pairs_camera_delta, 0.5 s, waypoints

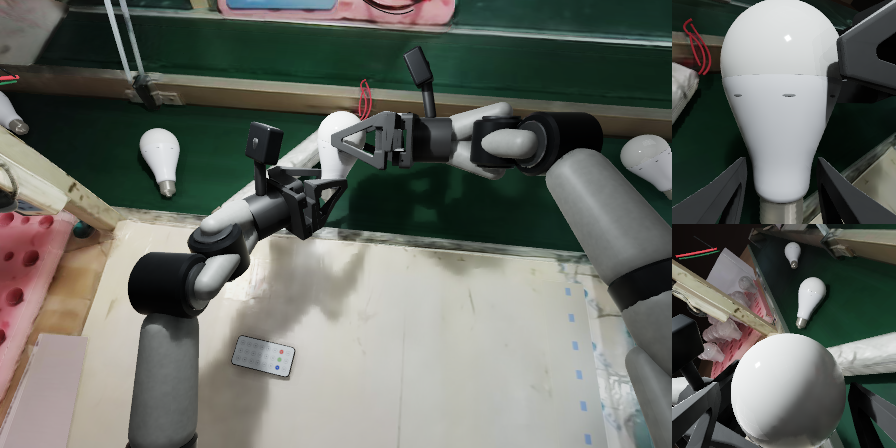R 17 -117 491, -96 -8 27, 28 -25 92, 81. L -9 -62 512, 75 -43 50, 66 37 -66, 44. Camera 564, -2 -39 -92

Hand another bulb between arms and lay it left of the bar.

R: position x=+105 y=+20 z=-32 rotation rx=-0.2 ry=+0.0 rz=+0.0 grip=+2 | L: position x=-20 y=-5 z=+7 rotation rx=-2.6 ry=-4.5 rz=-1.8 grip=-44
